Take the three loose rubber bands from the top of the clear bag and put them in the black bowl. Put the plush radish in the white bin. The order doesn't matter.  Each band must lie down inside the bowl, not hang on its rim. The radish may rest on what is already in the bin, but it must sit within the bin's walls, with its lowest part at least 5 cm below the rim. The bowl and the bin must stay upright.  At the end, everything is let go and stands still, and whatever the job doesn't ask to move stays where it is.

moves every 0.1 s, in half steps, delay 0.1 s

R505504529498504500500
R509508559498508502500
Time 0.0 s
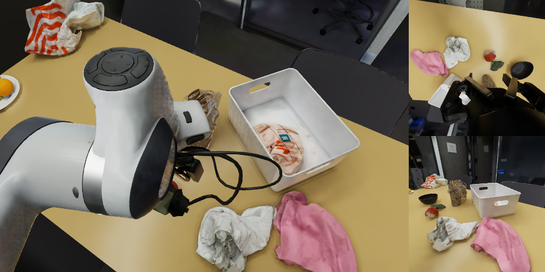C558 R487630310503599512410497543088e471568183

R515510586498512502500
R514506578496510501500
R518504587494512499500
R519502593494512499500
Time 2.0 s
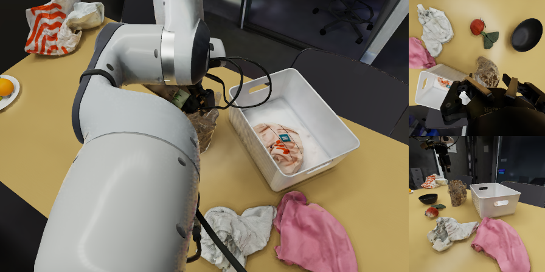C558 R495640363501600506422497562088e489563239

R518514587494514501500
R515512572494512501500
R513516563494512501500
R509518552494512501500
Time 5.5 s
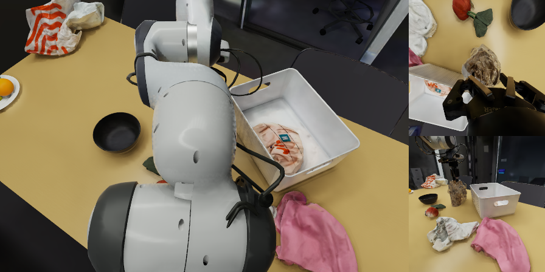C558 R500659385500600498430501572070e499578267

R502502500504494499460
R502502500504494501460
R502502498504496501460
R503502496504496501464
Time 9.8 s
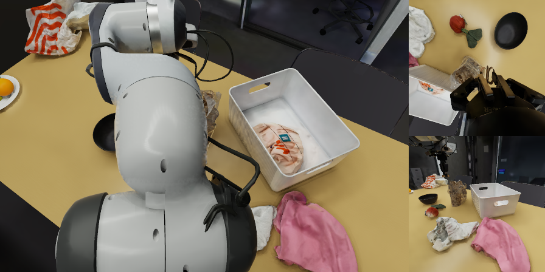C558 R476647383498600499422499563033e493576265

R418514483501484494490
R417516485503484494490
R417518489503482494490
R416520491505482495490
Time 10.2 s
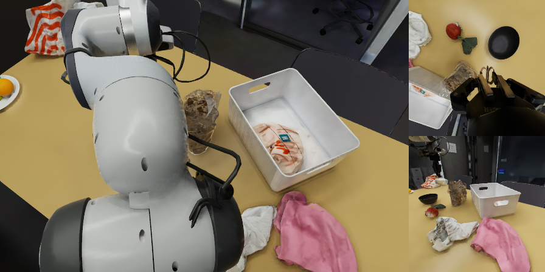C558 R461648380498600498417499556033e489575264

R416526494505480495490
R415532498505480495490
R414536500505480497490
R420552505505478497490
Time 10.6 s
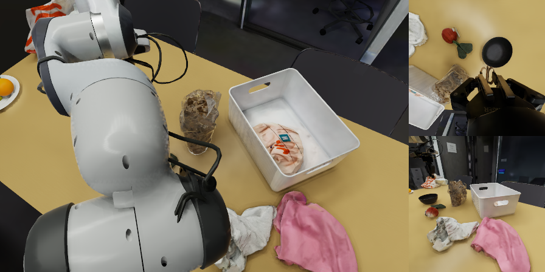C558 R447650377499600498412500548033e486576265

R426564507505476497490
R431574508506474499490
R441586509506474499490
R451592509504472499490
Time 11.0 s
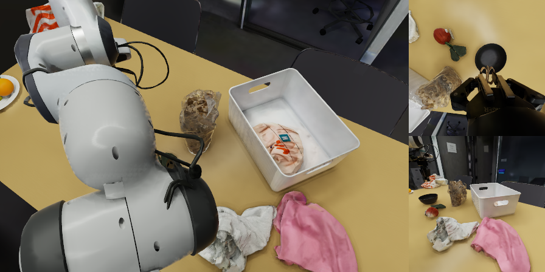C558 R435657376499600498408500539033e483578267

R460598509504472499490
R468602508504474499490
R474604509506474499490
R478606508506476499490
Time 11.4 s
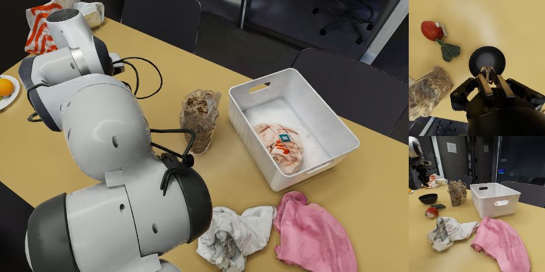C558 R428670375499600497404500530033e481581271

R484606509506476499490
R488606508504476499490
R492604509504478499490
R496578509506482499490
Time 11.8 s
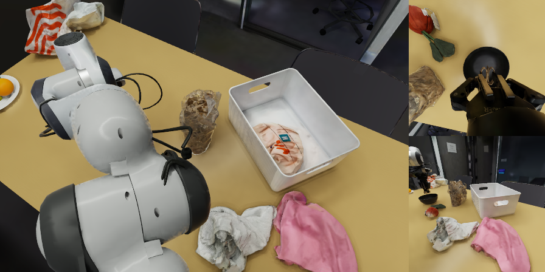C558 R425685375500600497402500522033e481585275

R498570512506484499490
R502560511506484499490
R502556511506486499490
R502552511506486499490
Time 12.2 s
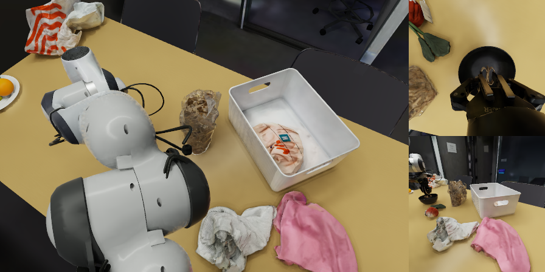C558 R425694375499600497401500517033e481588278

R502546509506486499490
R502540509506488499490
R502536509506488499490
R502532509507488497490
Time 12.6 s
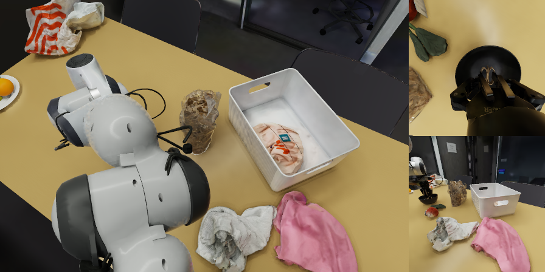C558 R424700375499600497401499515033e481590279

R502530509507490497490
R502528509507490497490
R502528509504492499490
R502522509504492499525
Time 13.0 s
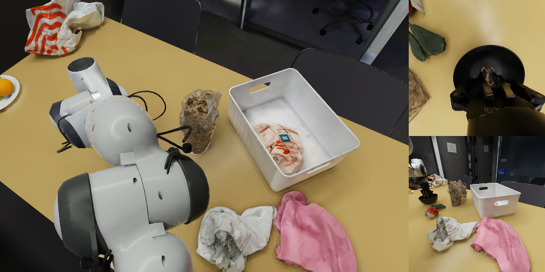C558 R424703375499600498401500513033e481591280

R502518509506492499525
R502514511506492499525
R502512511506492499517
R504512509506492499507
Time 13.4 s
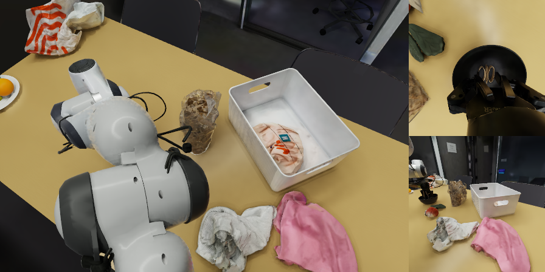C558 R424704375499600497401499513054e481592281

R504512509506492499500
R503512507504494499500
R502508502
hold
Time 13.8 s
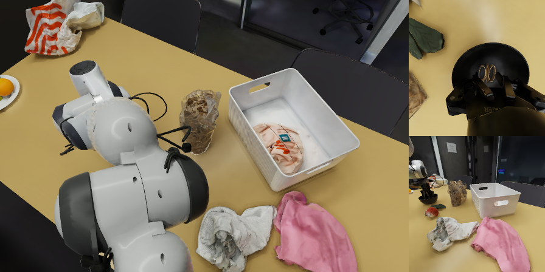C558 R425705376499600499401500511057e480592281

hold
hold
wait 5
R502450500500498500500
R502404498
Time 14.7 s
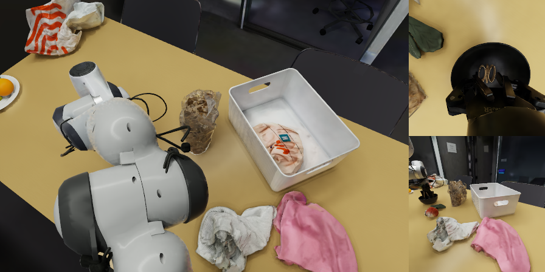C558 R425705376500600500400500510057e480591280

R520370477500488500531
R535352452496482499531
R552378426494482501528
R564414408494484501519
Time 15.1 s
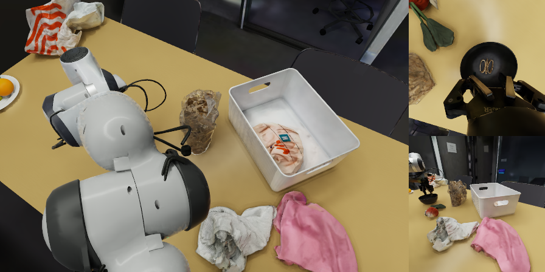C558 R427690377501600503400500504074e481585275

R570448397494486501510
R553474410494490501500
R551484412495492503500
R551488412497492504500
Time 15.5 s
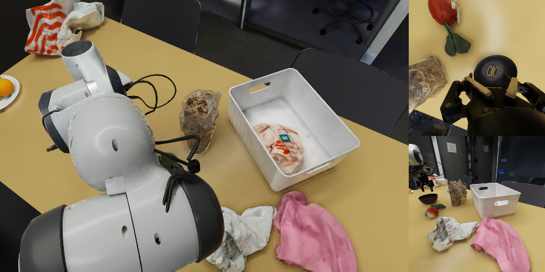C558 R436681367502600501400502497088e485575264

R558488407497490504500
R547488421497494504500
R549488420499494504500
R550490418499494504500
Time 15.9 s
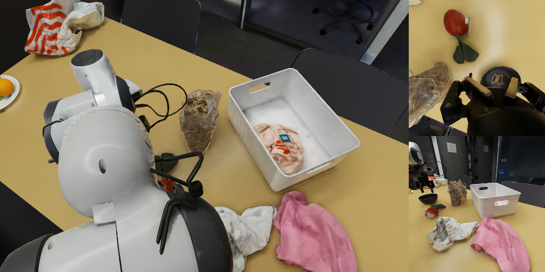C558 R444680358501600500400501492088e486569255

R557494411499492504500
R546494425
R549496424502494502500
R549500422502494502500
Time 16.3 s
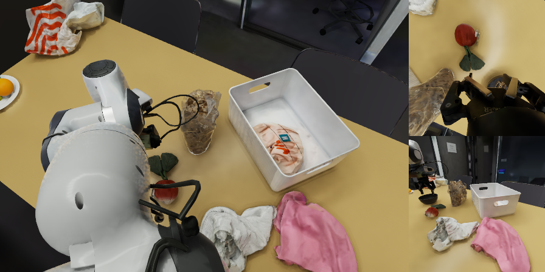C558 R452680349501600499401500489088e485565245

R556504415502494502500
R547502431
R552506430502494500500
R552512430502492502500
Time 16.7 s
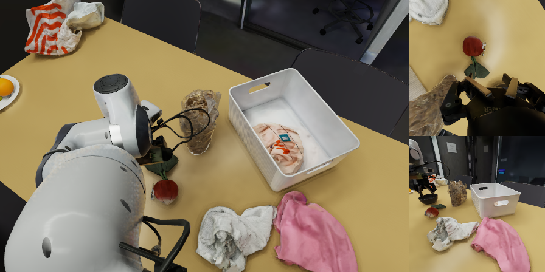C558 R459681339501600499401500485088e483562235

R554518427502490502500
R546516437502492502500
R538522448504492503500
R526526460504492503500
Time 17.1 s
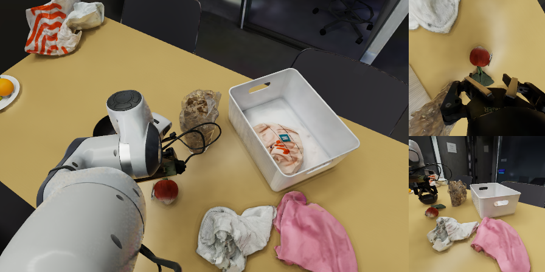C558 R467685331501600499402500480088e482561228

R518528467502494502500
R515528472502494502500
R512522478
R509516483502496502500
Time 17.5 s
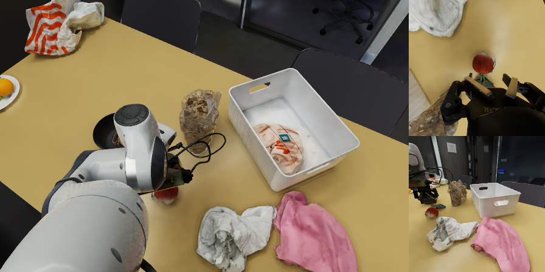C558 R470689326501600499403501476088e481560226

R509512485
R508512487502498502500
R508512487502498502500
R508512487502496502500
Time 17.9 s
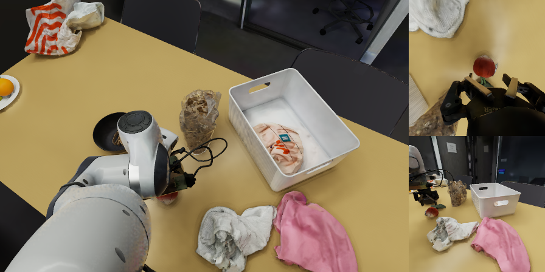C558 R472692324501600500403501475088e481560226

R506508491
R503502494
R503498496
R500496498
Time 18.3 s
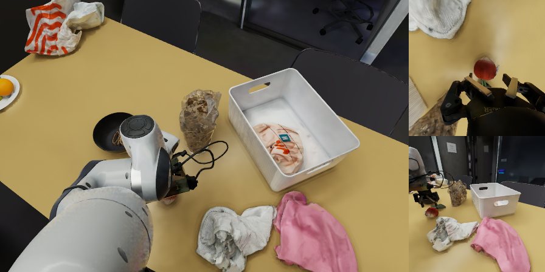C558 R472693323501600500404501473088e481560226

R500496498
R500496498
hold
hold
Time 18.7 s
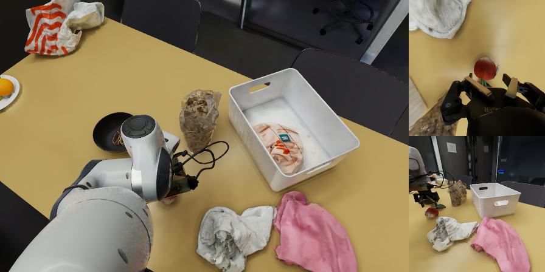C558 R473693323501600500404500473088e481560226

hold
hold
hold
hold
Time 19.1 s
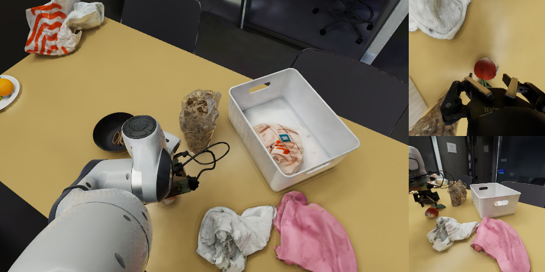C558 R473693323500600500404500473088e481560225

hold
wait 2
R500528500
R502556498
R500576498
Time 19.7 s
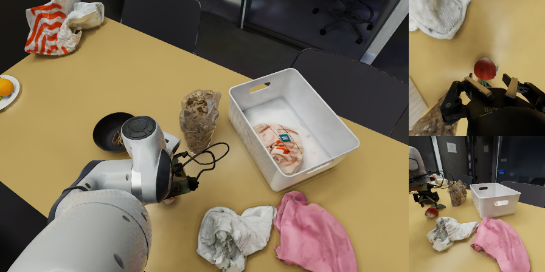C558 R473694323500600501404500473088e481560226

R500586500
R499570504
R499552506
R499532508
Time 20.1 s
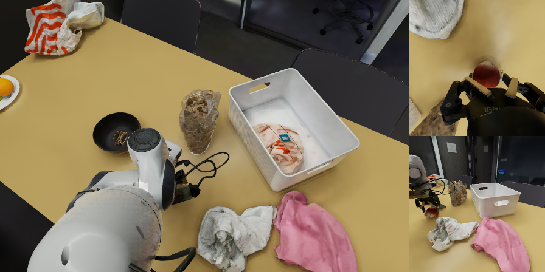C558 R473703322499600501404500472088e483561232

R499520508
R499512508498502498460
R499510508498502498460
R499510508498502498460
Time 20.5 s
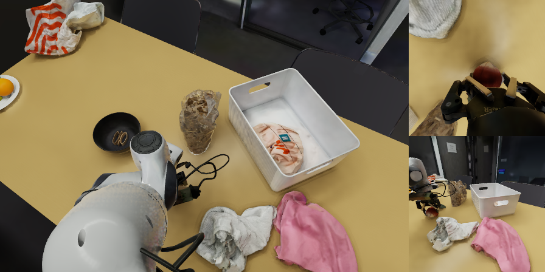C558 R473705322499600501404499472080e484562234

R499510508498502498460
R499512506498502500460
R497510504498502500460
R498510502498502502460
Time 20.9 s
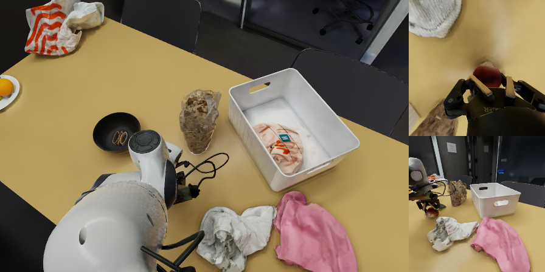C558 R473705323500600501404500473070e484562235

R498510500
R498510498
R498510498
R498510498
R499480496
R501452496
R504424499
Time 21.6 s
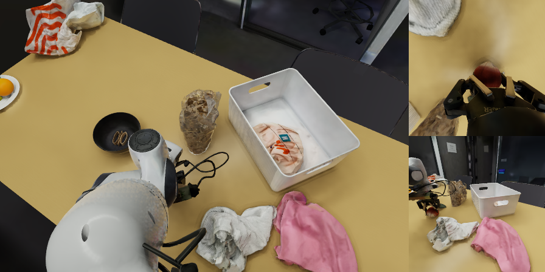C558 R473705323500600501403500474070e484562235

R510398500
R508408499
R505430495
R500458490
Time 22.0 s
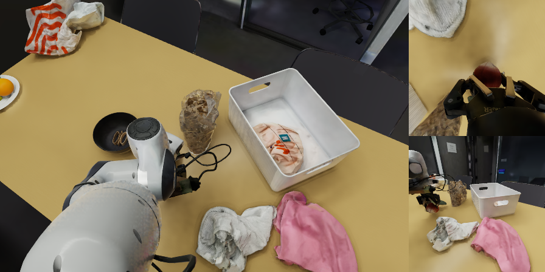C558 R474696325501600500403501475070e483561230

R496476487
R494482487497496504490
R496484489
R495486493
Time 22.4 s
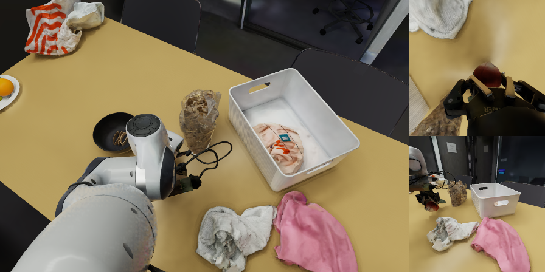C558 R475694324500600500403500475070e482560227

R497490495
R498496498
hold
R502504498
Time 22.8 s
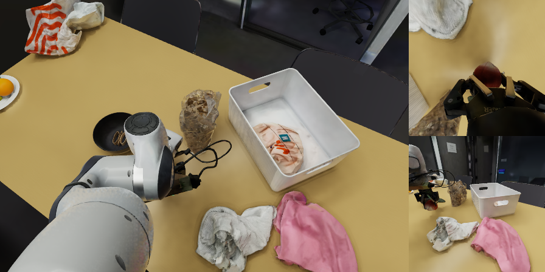C558 R474691324500600500404500473070e481560225

R502506498
R502504498
hold
hold
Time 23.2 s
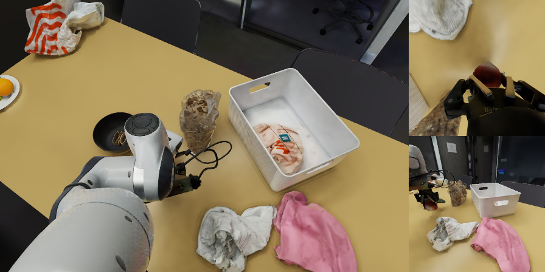C558 R474692323500600499404500474070e481560224

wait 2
R525464486500512502490
R551426469498524502490
R579392458496534501490
R596370453494540501490
R607366461494544501490
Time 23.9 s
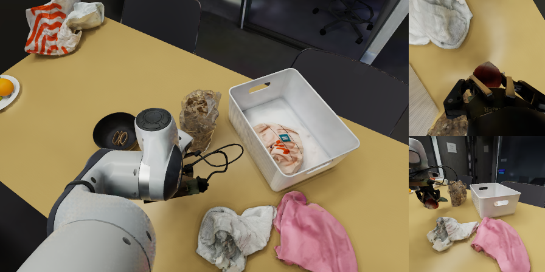C558 R481684320498600497401498485070e480560218

R613372472493548503490
R621386492491552502490
R628400510489554504490
R619424526489550502490
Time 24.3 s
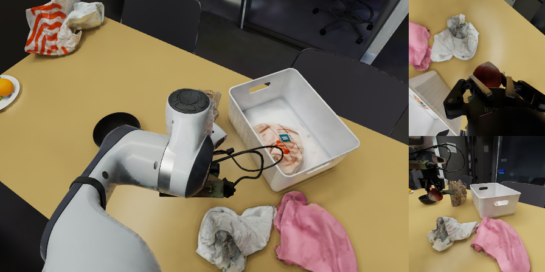C558 R498665315495600496400496506070e477561207

R609444537487544502490
R600462541488540500490
R579478537486530497490
R579486543486528497490
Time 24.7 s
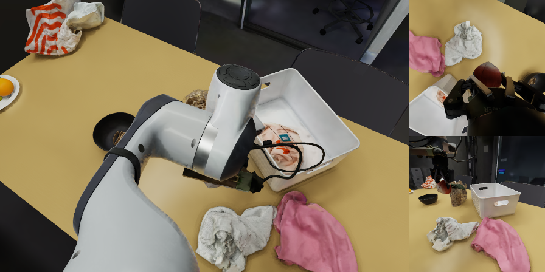C558 R512656318491600496404493526070e479560211

R585486548486528497490
R594484554486532497490
R583488546488526498490
R586494551488526500490
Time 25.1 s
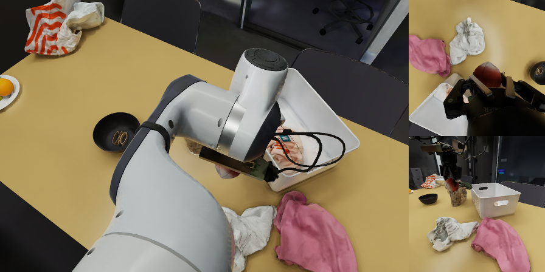C558 R522653324490599495408492538070e484560219

R587498557486526499490
R592498562486528497490
R579500555486524497490
R583504558488522498490
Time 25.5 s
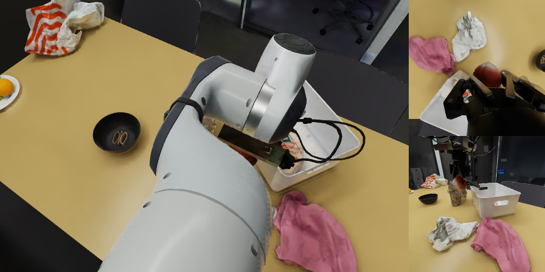C558 R532651331488599494412492547070e490560227

R586504561488522498490
R593504566488522498490
R581506556488518498490
R583510558488518498490
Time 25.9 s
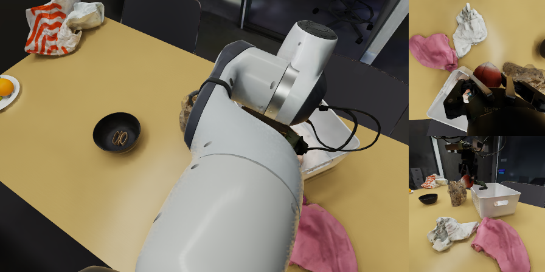C558 R541651338486599493417492554070e498563236

R586512561488520498490
R593512566488524498490
R581510556490520498490
R585516558488522498490
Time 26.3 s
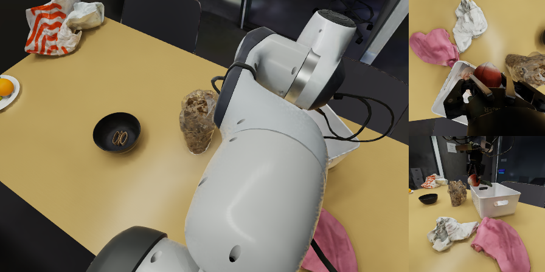C558 R550651346485599493421492560070e505567245

R588518561488524498490
R593520566488528498490
R583520556488524498490
R585530556488530498490
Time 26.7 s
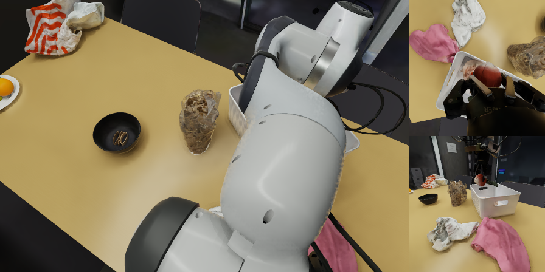C558 R560652353483598492426493567070e512574254

R587538559486536499490
R585542558486540499490
R572566550486544499490
R558588539486548501490
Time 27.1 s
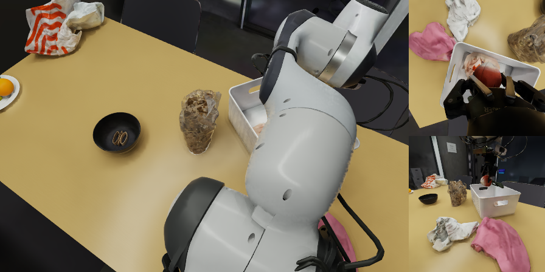C558 R569655360481598491437495577070e520583263

R540576528488540500490
R525580517490532500490
R516576513494524501490
R512574512496520499490
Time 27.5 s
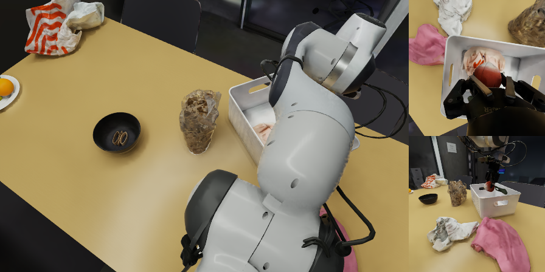C558 R574666363479597490449498586070e524591269

R510572510496518499490
R507566505496516499490
R506552503496514499490
R506546503498512500490
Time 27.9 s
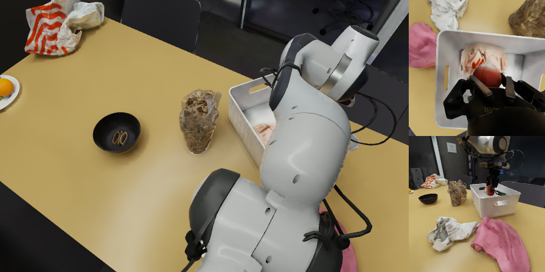C558 R574674364478597490453499588070e526594270

R506540501498510498490
R506540501498510498490
R506540501498510498490
R506540499496510497490
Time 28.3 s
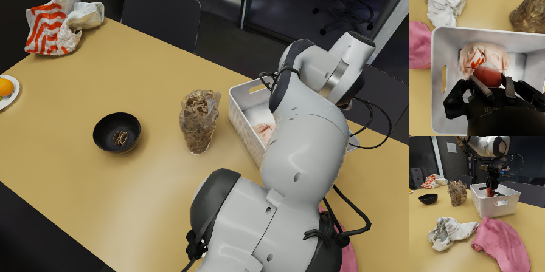C558 R574677364478597490454499589070e526594271

R506540499496510499490
R506538501496508499490
R506532501498508498490
R506528503498508498490
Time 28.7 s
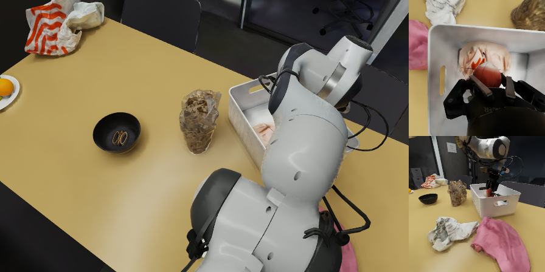C558 R574680364477597490454499589070e526595271

R506522501498508498490
R504520501498508498490
R506520501498508498490
R504520501498508498490
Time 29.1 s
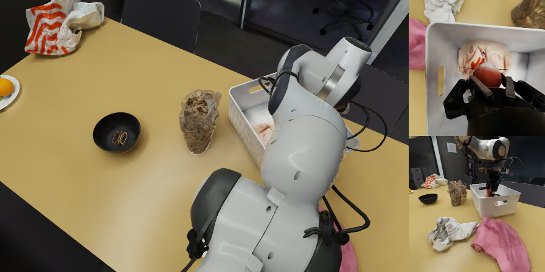C558 R574681364478597490455499589070e526595271

R504518499498508500490
R502512500
R502508500
hold
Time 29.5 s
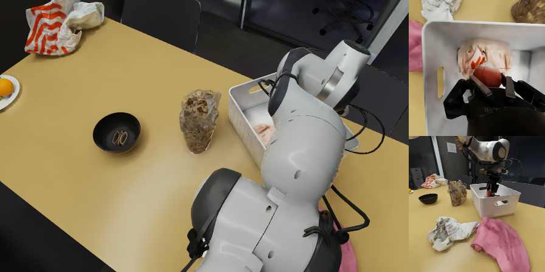C558 R575683364478597490457500590070e526595271

hold
hold
hold
R500500502500498500518
